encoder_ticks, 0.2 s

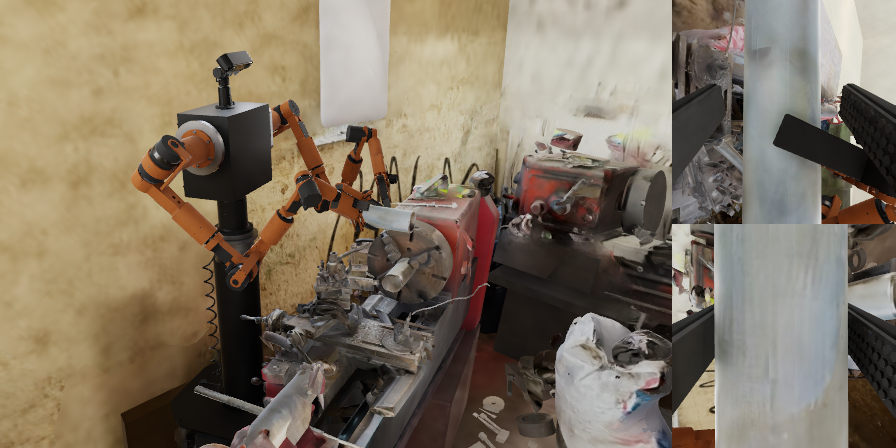R joints 135 -98 -92 -98 38 98 44, 517 -1 112, 46 71 -53, -4 -58 -82, 66. L joints -120 -99 120 -120 -32 93 -63, 538 24 143, 39 -76 -52, -4 -58 82, 72. Camera 992 -1675 725, -32 88 -34, 94 34 0
3585,930,1004,932,2477,3167,2547,66,680,921,3411,683,1683,3101,1327,72

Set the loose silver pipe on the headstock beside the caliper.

3586,930,1005,932,2479,3164,2544,25,678,938,3459,718,1693,3041,1306,73
